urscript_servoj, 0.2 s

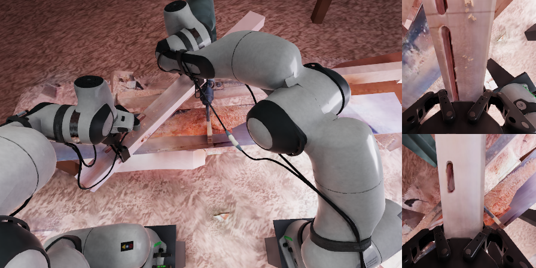R joints 26 41 8 -74 -5 114 77, 634 84 164, 0 -1 -100, -69 -73 0, 83. L joints 5 -21 0 -157 15 125 38, 324 370 160, -18 18 -97, -68 -73 -1, 78. Camera 3 -1 910, 45 6 -89, -4 -100 -9
servoj([0.4483, 0.7196, 0.1381, -1.2838, -0.0919, 1.9964, 1.3418]) # right
rq_move(18) # right
servoj([0.0839, -0.3652, 0.0041, -2.7415, 0.2567, 2.1846, 0.6667]) # left
rq_move(32) # left

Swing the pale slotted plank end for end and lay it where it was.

servoj([0.4893, 0.6839, 0.1123, -1.3428, -0.1001, 2.0247, 1.4861]) # right
rq_move(97) # right
servoj([0.1246, -0.2878, 0.0611, -2.6957, 0.3322, 2.2515, 0.8139]) # left
rq_move(98) # left
